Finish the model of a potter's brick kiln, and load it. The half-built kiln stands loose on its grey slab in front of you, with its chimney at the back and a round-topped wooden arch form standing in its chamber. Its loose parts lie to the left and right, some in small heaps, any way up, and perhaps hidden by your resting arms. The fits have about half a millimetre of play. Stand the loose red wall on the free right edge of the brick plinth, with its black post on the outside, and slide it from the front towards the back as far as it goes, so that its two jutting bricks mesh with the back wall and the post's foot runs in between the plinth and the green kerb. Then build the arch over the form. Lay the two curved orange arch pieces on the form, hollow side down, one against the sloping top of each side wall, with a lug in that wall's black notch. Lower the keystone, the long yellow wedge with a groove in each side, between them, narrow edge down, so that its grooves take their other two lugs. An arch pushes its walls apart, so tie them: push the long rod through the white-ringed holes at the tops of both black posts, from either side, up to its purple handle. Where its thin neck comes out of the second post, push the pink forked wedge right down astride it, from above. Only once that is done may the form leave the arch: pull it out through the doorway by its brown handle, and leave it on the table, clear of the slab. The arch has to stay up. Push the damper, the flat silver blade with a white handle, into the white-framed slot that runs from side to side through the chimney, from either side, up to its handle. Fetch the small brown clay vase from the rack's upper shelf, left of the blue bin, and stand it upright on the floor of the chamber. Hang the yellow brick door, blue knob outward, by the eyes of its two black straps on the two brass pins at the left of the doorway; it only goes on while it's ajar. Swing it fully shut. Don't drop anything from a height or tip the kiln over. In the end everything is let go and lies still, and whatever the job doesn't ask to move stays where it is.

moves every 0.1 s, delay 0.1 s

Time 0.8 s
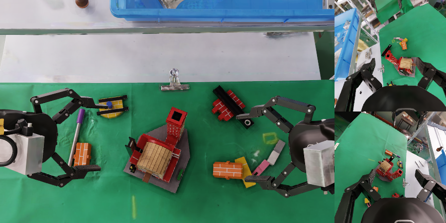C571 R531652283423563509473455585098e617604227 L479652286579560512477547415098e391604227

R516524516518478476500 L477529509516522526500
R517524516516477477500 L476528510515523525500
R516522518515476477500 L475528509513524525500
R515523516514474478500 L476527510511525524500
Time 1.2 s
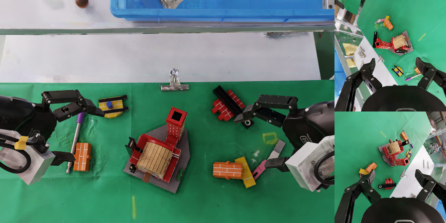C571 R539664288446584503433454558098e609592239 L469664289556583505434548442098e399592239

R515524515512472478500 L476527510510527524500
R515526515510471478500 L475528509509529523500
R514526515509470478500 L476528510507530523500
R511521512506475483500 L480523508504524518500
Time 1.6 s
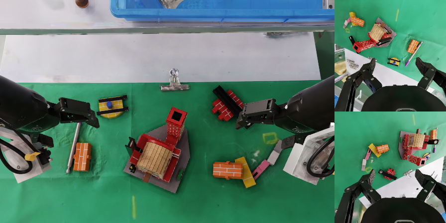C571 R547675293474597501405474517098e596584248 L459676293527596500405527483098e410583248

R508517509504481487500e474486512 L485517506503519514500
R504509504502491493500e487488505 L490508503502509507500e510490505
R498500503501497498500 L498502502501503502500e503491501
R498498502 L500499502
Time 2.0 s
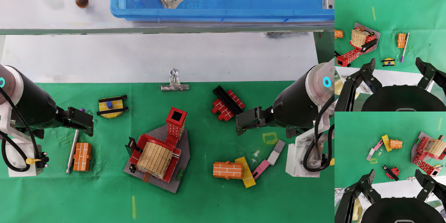C571 R549680296485599500401485500098e589581252 L455680295515599500401515500098e417580252

hold
hold
hold
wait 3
R500511510503493501460
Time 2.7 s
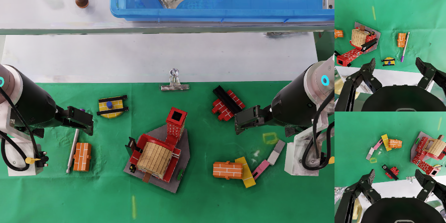C571 R549680296486599500401486500098e588582253 L455680295515599500401515500098e417580251

R499522519507487502460
R498537530511481502460
R497546537514475502477e506527498
R497551540515474501489e505531497
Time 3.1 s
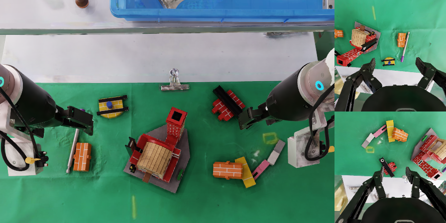C571 R548689306483598509405486473054e590587252 L455680295515599500401515500098e417580251

R498551540516475499500
R498543532514481498500
R498534523511486498500
R499518512506493499500
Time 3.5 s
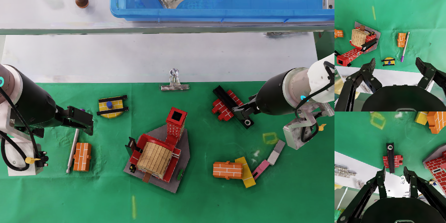C571 R548707321480595523420497441047e590598251 L455680295515599500401515500098e417580251

R500507502
hold
hold
hold
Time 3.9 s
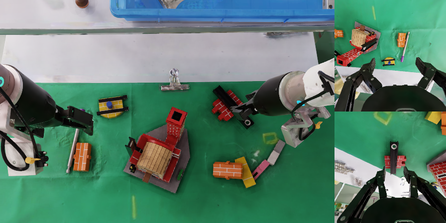C571 R548710322479594526422500438047e590602251 L455680295515599500401515500098e417580251

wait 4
R498510503
R496518505
R494520503
R493516502
R494512502
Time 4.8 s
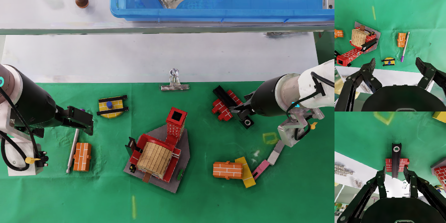C571 R547717325480594526422500438047e587605251 L455680295515599500401515500098e417580251

R494510502
R494506501
R494505501
R495506501
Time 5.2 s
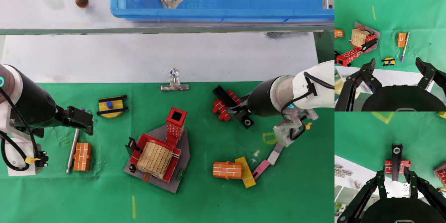C571 R546720325480594526422500438047e585607252 L455680295515599500401515500098e417580251

R496507501
R495507501
R495506501
R495503500
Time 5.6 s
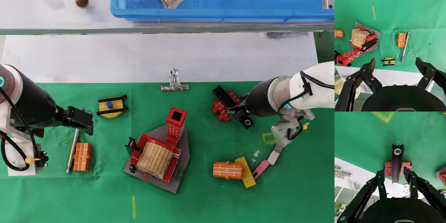C571 R546722326480594526422500438047e583608252 L455680295515599500401515500098e417580251

R497501500
R498500500
R498500500
R497500500
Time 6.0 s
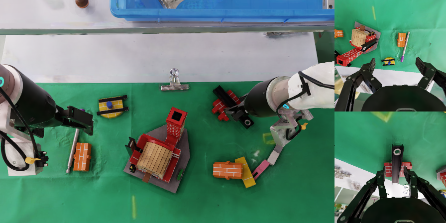C571 R546723326480594526422500438047e582608252 L455680295515599500401515500098e417580251

R497500500
R498499500
hold
hold
R500500500500500501462
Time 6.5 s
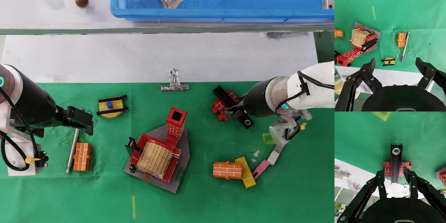C571 R545723326479594526422500438047e582609252 L455680295515599500401515500098e417580251

R500500500500500501462
R502501499500501500474
R502501499500500500489
R502501500500499500489
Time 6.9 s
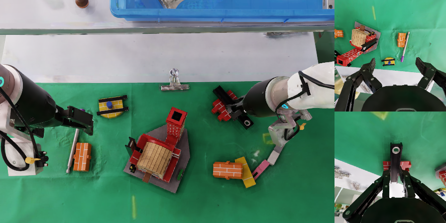C571 R545722326478594526422499437022e582609252 L455680295515599500401515500098e417580251

R501501500500501500489
hold
hold
hold
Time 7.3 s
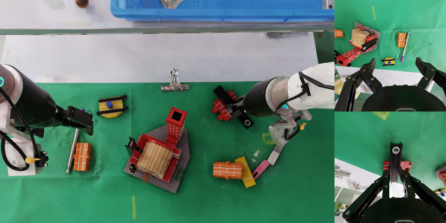C571 R545722326479594526422499438022e583609252 L455680295515599500401515500098e417580251

hold
R501494499
R501487499
R499476489496506505490
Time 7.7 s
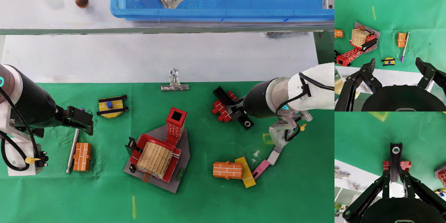C571 R545721324479594525421499438022e585607251 L455680295515599500401515500098e417580251

R497467481492512510490
R495467464486520516490
R494470454483525520490
R493476452481526521490
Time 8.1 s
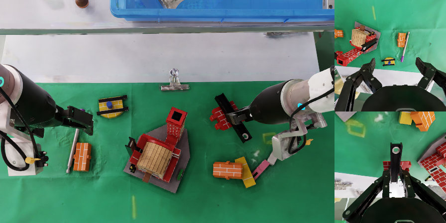C571 R541710310464592515412471463022e595605247 L455680295515599500401515500098e417580251

R495481454479528521490
R489485461479528521490
R487488465479528520490
R484492471479528520490
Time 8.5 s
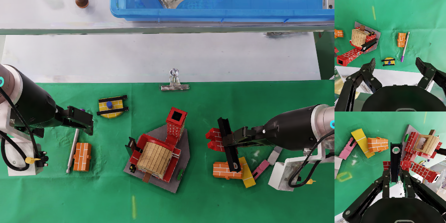C571 R536703294442581508420442512022e607609237 L455680295515599500401515500098e417580251

R483494475479529520490
R482497479479529520490
R481499480478529520490
R481502483477529519490
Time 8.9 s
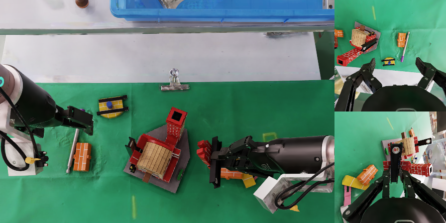C571 R528701286426567512449433554022e614615225 L455680295515599500401515500098e417580251

R480502484476528519490
R480503485475526520490
R480503485474525521490
R478504485472525521490
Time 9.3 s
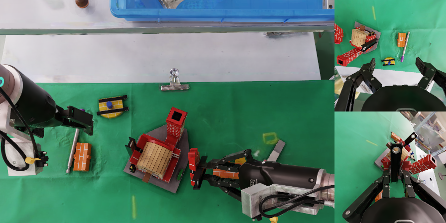C571 R519701280416548524500455589022e618625210 L455680295515599500401515500098e417580251

R477504484471524522490
R476507489473521520490e490527472
R474509493475519519490
R478508499487510511490
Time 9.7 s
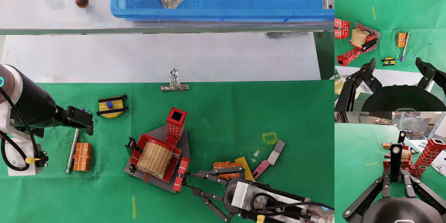C571 R512704277414536535534491594022e616633202 L455680295515599500401515500098e417580251

R485508502496502504490
R493501507
R494496503
R497496502
